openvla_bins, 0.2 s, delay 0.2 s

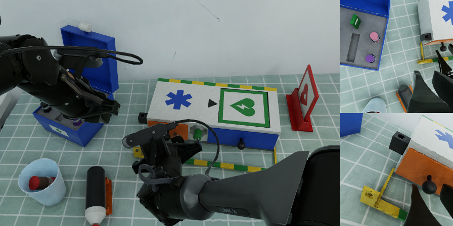R -4 62 639, 3 -35 93, 92 -36 -17, 33. L -135 4 546, 26 33 91, 94 14 -32, 22. Camera 557, -4 -66 -75

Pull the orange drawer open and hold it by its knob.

128 128 128 128 128 128 87 128 128 128 128 128 128 55
